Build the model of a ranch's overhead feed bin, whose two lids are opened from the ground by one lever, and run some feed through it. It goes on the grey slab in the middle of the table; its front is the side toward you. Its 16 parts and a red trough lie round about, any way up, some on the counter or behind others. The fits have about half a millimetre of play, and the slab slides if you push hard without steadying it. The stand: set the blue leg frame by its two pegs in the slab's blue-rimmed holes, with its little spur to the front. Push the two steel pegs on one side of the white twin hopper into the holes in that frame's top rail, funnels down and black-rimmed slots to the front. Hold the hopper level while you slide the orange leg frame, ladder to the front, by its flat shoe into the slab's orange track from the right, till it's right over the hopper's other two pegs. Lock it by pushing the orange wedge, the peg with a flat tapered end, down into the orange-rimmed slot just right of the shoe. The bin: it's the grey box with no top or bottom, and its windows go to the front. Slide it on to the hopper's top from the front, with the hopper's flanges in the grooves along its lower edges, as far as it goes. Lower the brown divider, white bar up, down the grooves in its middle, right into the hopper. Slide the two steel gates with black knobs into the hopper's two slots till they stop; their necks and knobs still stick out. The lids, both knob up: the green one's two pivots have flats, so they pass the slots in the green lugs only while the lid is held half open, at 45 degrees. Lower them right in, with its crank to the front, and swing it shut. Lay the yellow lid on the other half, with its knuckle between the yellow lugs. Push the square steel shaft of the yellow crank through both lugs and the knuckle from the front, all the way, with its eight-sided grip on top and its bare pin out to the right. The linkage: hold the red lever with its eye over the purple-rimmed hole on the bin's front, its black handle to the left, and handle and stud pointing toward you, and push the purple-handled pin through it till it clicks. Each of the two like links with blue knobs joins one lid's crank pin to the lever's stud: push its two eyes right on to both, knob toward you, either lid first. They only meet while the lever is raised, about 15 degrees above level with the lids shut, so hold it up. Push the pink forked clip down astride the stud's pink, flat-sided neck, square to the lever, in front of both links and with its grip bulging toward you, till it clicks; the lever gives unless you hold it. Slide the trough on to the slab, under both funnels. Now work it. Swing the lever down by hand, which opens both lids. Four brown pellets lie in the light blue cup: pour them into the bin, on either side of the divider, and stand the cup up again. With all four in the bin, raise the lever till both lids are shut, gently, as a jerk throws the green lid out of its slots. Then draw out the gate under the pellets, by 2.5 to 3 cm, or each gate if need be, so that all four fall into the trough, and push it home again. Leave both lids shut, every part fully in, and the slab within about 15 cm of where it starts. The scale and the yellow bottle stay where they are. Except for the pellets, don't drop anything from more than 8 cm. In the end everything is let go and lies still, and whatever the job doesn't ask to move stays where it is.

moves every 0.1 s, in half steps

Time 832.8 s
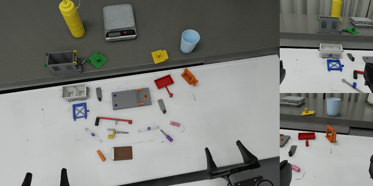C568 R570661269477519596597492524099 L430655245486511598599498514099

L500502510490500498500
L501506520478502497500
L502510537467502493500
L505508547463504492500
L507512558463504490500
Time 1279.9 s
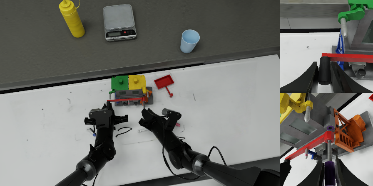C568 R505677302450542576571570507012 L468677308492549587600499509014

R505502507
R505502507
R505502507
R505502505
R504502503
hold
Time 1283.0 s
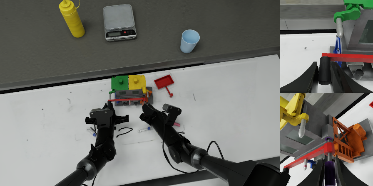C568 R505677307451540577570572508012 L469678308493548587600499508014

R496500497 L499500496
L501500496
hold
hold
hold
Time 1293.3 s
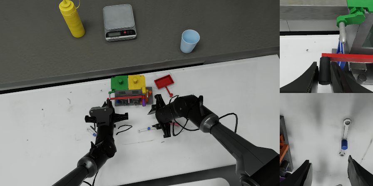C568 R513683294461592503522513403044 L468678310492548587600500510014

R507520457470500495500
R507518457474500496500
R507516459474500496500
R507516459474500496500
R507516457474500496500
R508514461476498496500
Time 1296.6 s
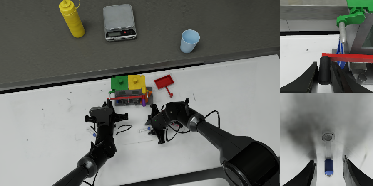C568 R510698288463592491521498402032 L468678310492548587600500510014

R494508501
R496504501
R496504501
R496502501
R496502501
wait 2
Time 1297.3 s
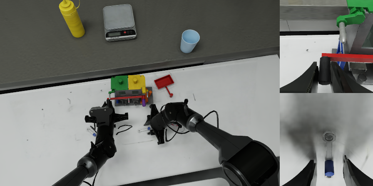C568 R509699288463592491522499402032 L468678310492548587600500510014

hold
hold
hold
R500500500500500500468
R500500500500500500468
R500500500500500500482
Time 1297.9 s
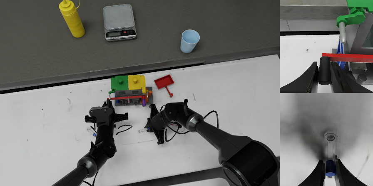C568 R509699288463592491522500402010 L468678310492548587600500510014

R500500500500500500491
R500500500500500500491
R500500500500500500491
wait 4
R500490500
R500480500
R500466500502500500491
R500452500
R497446508515500506491
R496446514527500510491
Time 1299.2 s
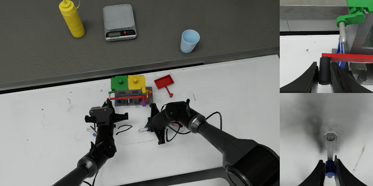C568 R509695288463592492522501403010 L468678310492548587600500510014

R495452517536498514491
R497460522542498513491
R494462523546496514491
R494462525548498514491
R494460525551498512491
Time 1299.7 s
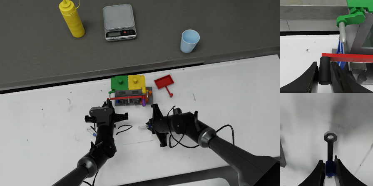C568 R509688289455588516525529408010 L468678310492548587600500510014

R494460527553498511491
R495460530553496509491
R495458532554496507491
R495456534556496505491
R492456535556498505491
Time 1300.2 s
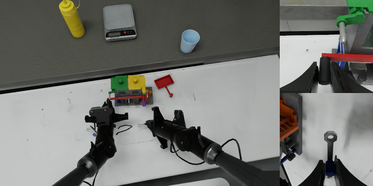C568 R508684291451578539526555421010 L468678310492548587600500510014

R490454537559496501491
R488454537561496500491
R486452538561496498491
R486452538561498498491
R484452538560498493491
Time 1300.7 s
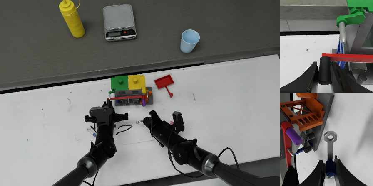C568 R506680294450564559531576443010 L468678310492548587600500510014

R482454538560498491491
R482458538560498489491
R482458538560500489491
R480452535562500490491
R480448535562502490491
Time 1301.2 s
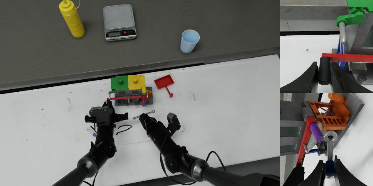C568 R503678297454548574540586469010 L468678310492548587600500510014

R478444535562504490491
R479440533562504490491
R477436531558504493491
R475432530553504498491
R475434528546502501491
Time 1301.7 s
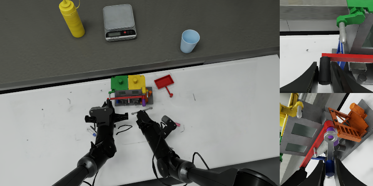C568 R500676300459533585549587490010 L468678310492548587600500510014

R477436527540502504491
R481440527534502505491
R485444530529500507491
R487448530525500506491
R489448529525500508491
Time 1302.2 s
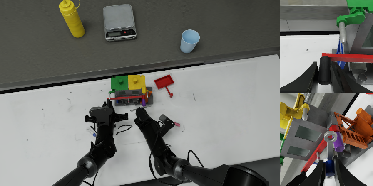C568 R500676303461529587550586494010 L468678310492548587600500510014

R488446524525500508491
R487444520523498508491
R487442518523498508491
R489442517523498508491
R488444514523498508491
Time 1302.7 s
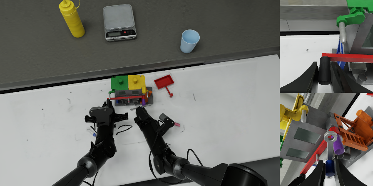C568 R499676304461528587550586494010 L468678310492548587600500510014

R488444514523498508491
R490448515521498507491
R496460512517500507491
R499474506512500504491
R502486502506502503491
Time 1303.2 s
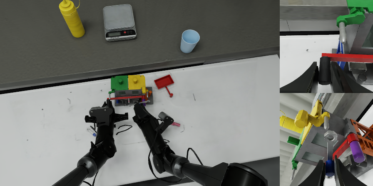C568 R498670306459519589548588503010 L468678310492548587600500510014

R502494500
hold
hold
hold
L502490498499500508490
L502480498500500514490
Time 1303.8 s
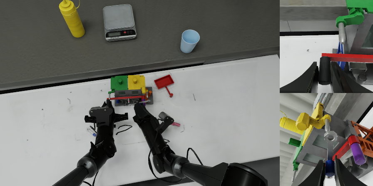C568 R498670306459518589548588504010 L468677310491548587600501510014

L506464499498500528490
L508454499498502536490
L510456500497502534490
L512462500498502528490
L512478502497502516490
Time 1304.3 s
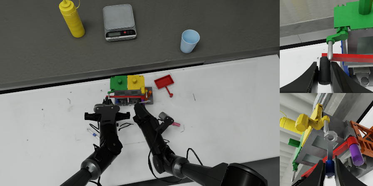C568 R498670306459519589547588503010 L468670309481547586597522510014

L510488502499502508490
L510494502
L510496504
L510496504
L510496504
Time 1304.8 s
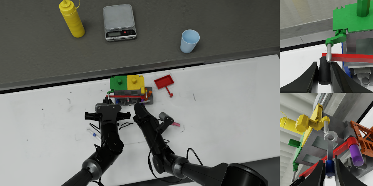C568 R498670306459518589547588503010 L468669309479547586597524510014

L510498504
L508498503
L508500501
L508500501
L506500501
L506500501
L504500501
L504500501
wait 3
R498498502
R493498503502498502491
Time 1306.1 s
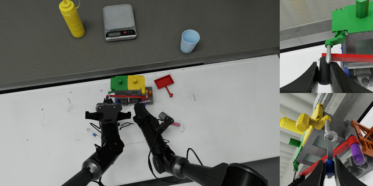C568 R498670306459518589547588504010 L469668310480547586597525509013

R491498503
R491498505
R493500507502500500491
R495504507
R496506510
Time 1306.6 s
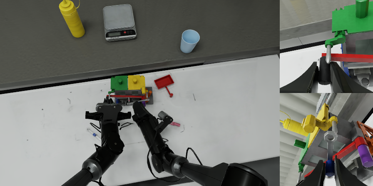C568 R497668307459516590545589505010 L469668310480547586597525509013

R496510510
R498512510
R499512506
R497514504
R497514504
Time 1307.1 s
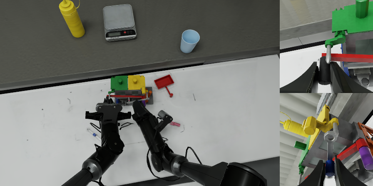C568 R497667308459516590545589505010 L469668310480547586597524509013

R497514504
R500510502
R500506502
hold
hold
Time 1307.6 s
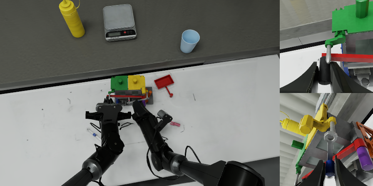C568 R496669308459516590546588505010 L469669310480547586597524509013

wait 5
R502502498
R504504499498498498491
R504504499
R504504499
R504502499
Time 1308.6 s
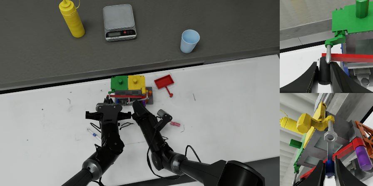C568 R496669308458517589547588505010 L469669310480547586597524509013

R505500497
R505500497
R503500496
hold
hold
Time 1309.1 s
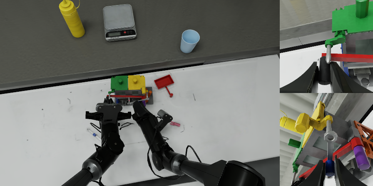C568 R497670308458518589547588504010 L469669310480547586597524509013

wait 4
R500500500
R502498500
hold
hold
hold
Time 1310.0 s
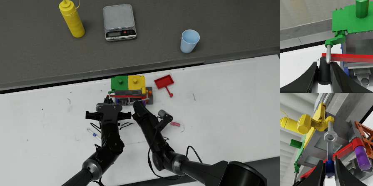C568 R497669308458518589547588504010 L469669310480547586597524509013

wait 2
R500500502
R499500504
R499500506
R501500506
R499498506
R497498506
R497498508
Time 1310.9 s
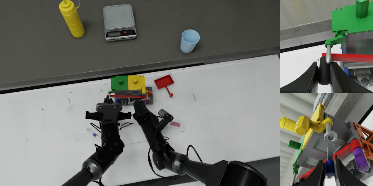C568 R497669308459518589547588504010 L469669310480547586597524509013

R497498508502502500491
R497498508
R496496510
R496498512
R496500512
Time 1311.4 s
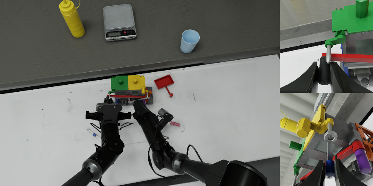C568 R497669309459518589547588504010 L469669310480547586597524509013

R496500512
R498500514
R498500514
R498500512
R498500512
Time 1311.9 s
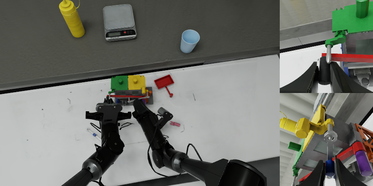C568 R497669310459518589548588504010 L469669310480547586597524509013

R498498510
R499500508
R499500508
R499500506
R499498504
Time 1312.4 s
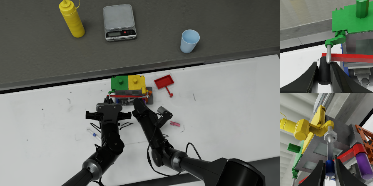C568 R497669311459518589547588504010 L469669310480547586597524509013

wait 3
R500500502
R499500504
R499500506
R499500508502502500491
R499500508
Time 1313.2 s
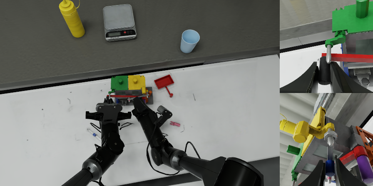C568 R497669312460517590547588504010 L469669310480547586597524509013

R499500508
R499500506
R499500506500502500491
R497500506
R499500508
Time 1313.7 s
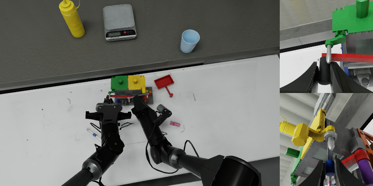C568 R496669313461516590547588505010 L469669310480547586597524509013

R499500506
R499502508
R499502508
R501500508
R503502509
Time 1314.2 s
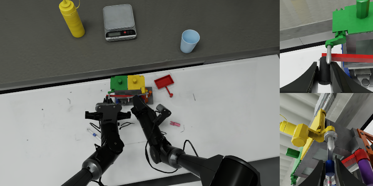C568 R496669314460516590547588505010 L469668310480546586597524509013

R503502509
R503502509
R503502509
R503502509
R503502509
R503502509
R503502509
R503502507 L502502502
R503502507 L501502504
R503502509 L499502504
R501502506 L499502506
R501502506 L499502506
R501502504 L499502504
R501502504
R501502504
R501502504
hold
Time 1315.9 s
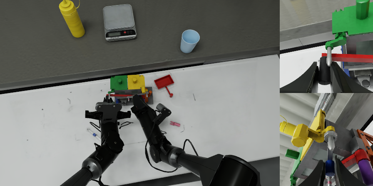C568 R496669314461516590547588505010 L469668310480546586597524509013

hold
hold
hold
R502500502500502500514
R502500502500502500510
R500502500500500500507
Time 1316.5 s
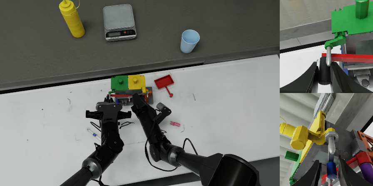C568 R496669315461516591547588504019 L469669311481547586597524508013

R499502496 L494498501
R499500494 L496498501
R499500496 L496498501
R503500484 L496498501
R504498474 L496498501
R512496461 L496498501
R518488452 L496498499
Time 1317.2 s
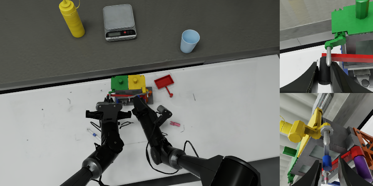C568 R497671313461518590548587504019 L469669311481547586597524508013

R526458451501494496500 L496498499
R534434455498488489500
R531418460497478479495
R530422466497472471495
R524436474499468465494
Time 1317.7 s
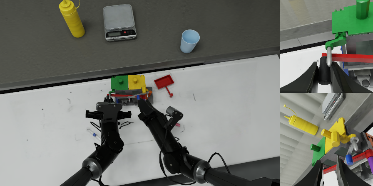C568 R503654304453521585554584509015 L469669311481547586597524508013

R518448475502466460500
R511454492505468458500
R505454507507470459500
R500456526509472459500
R498462538509474457500
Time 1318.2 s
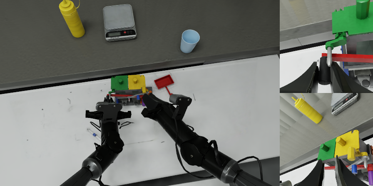C568 R505643306443531576570567525012 L469669311481547586597524508013

R499472542509474457494
R501478545507474457494
R501488545503474458493
R499496544503472458500
R500500540501472458500
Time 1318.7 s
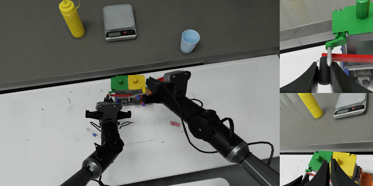C568 R506636315440540569579544543000 L469669311481547586597524508014

R498502538500472460500
R493510531498470463500
R487518528498470463500
R480528523495468467500
R474530520495468469500
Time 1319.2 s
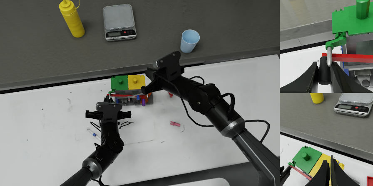C568 R505636323440554559578520560000 L469669311481547586597524508013

R471532518495466471500
R469528515494464473500
R467528517494464475500
R465528517496462475500
R466542513494464477500
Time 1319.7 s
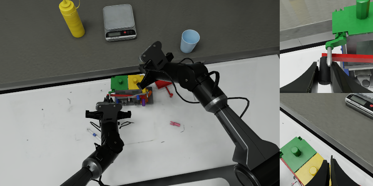C568 R499644331442568545562501579000 L469669311481547586597524508013

R467552507490464476500
R474558496486472484500
R482554487485480490500
R487536480486488498500
R489522480489492502500
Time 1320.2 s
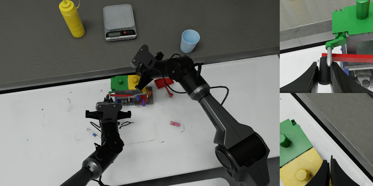C568 R497657334446577534549495587000 L469669311481547586597524508013

R489514478491496505500
R491506478491498507500
R492510474487498506500
R493512470485498506500
R493516468483498505500
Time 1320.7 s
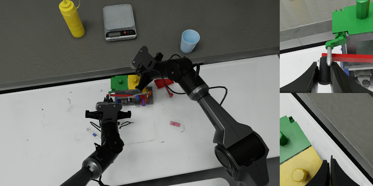C568 R497659335446577535548493588000 L469669311481547586597524509013

R493522467481498503500
R495526465479496503500
R496532463478496500500
R496532463478496500500
R496532463478498500500
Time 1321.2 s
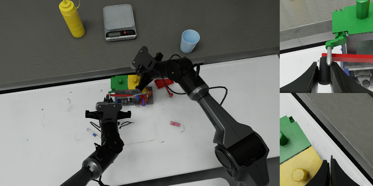C568 R497659335446576535548493588000 L469668311480547586597524509013

R496532463478496500500
R496530463478496500500
R496532463478496500500
R496530463478498500500
R497530465480496501500
R497530465480496499500
R497530465480496499500
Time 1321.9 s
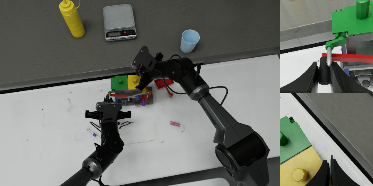C568 R497659335445576535548494588000 L469668311480547586597524509013

R497530465480496499500
R497530465480496499500
R497530465480496499500 L500502500500500500514
R497530465480496499500 L500502500500500500508
R497530465480496499500 L500502500500500500505
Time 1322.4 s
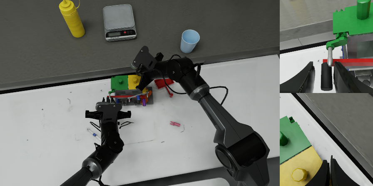C568 R497659335445576535548495588000 L469668311481547586597524509022

R495530465480496499500
R495530465480496499500
R495530465480496499500
R495530465480496499500
R495530465480496499500 L504496490
R495530465480496499500 L507492481
R495530465480496499500 L512486465
R495530465480496499500 L514484454
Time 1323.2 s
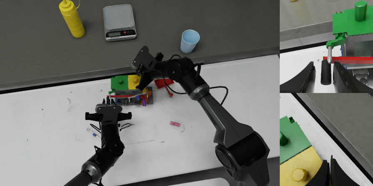C568 R497659335445576535548495588000 L470666308481546587597523510021

R495530465480496499500 L503494454495512507500
R495530465480496499500 L494506461492522515500
R495530465480496499500 L491518468489534520506
R495530465480496499500 L496524475488542522506
R495530465480496499500 L495528479486546524507
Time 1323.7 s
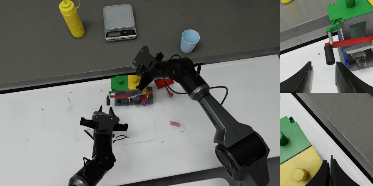C568 R497659335445576535548495588000 L468666300491548587595531492028

R495530465480496499500 L495530479486546524500
R495530465480496499500 L495530479484546524506
R495530465480496499500 L495530479484544524500
R495530465480496499500 L495530479482542525506
R495530465480496499500 L493532479482542525500
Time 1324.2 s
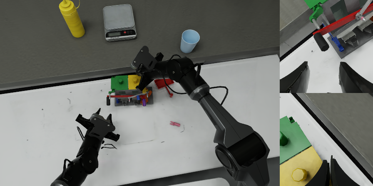C568 R497659335445576535548495588000 L467669297508554583584542465036

R495530465480496499500 L491532478481540527505
R495530465480496499500 L491530478480538525500
R495530465480496499500 L491530478480536525505
R495530465480496499500 L491528480480536525500
R495530465480496499500 L492522485481534527500
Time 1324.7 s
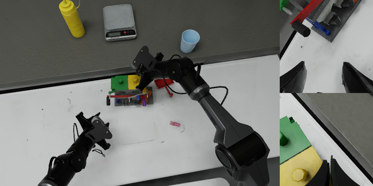C568 R497659335445576535548495588000 L465674292519568571557551436044

R495530465480496499500 L494518489481534527500
R495530465480496499500 L494516489481532527500
R495530465480496499500 L492518489480528525500
R495530465480496499500 L492522489480526525500
R495530465480496499500 L492522487480526525500
